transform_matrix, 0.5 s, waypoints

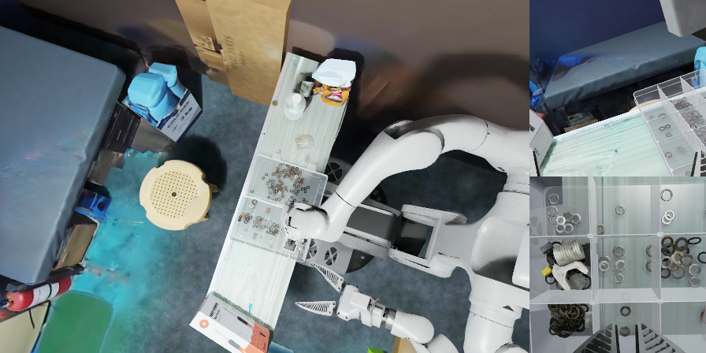R 460 88 63, 0 -1 -100, 100 4 0, 14. L 360 269 158, 93 2 -37, -11 -95 -30, 119. Camera 556 99 1278, 4 -9 -99, -94 -34 0
right matrix: -0.040 0.999 0.000 0.460 0.999 0.040 -0.007 0.088 -0.007 0.000 -1.000 0.063; gripper: 0.014
left matrix: 0.360 -0.105 0.927 0.360 -0.318 -0.948 0.016 0.269 0.877 -0.300 -0.374 0.158; gripper: 0.119

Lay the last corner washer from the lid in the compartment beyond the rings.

right matrix: -0.038 0.999 0.003 0.461 0.999 0.038 0.004 0.080 0.004 0.003 -1.000 0.119; gripper: 0.015
